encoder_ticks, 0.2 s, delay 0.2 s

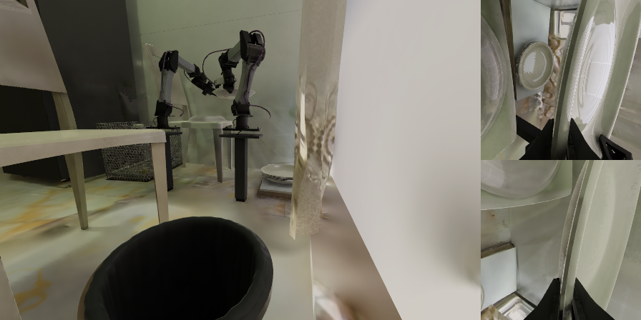R joints 43 62 55 -33 25 -71, 281 -81 615, 80 18 -58, 57 12 82, 7. L joints -6 104 94 -55 53 -32, 395 74 609, 17 -82 -55, 14 -53 84, 7. Camera -973 -550 456, 93 30 -23, 30 -95 0
2537,2752,2679,1670,2330,1245,7,1977,3229,3119,1423,2651,1685,7

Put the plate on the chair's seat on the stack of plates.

2530,2754,2671,1679,2325,1237,0,1977,3226,3117,1422,2649,1686,0
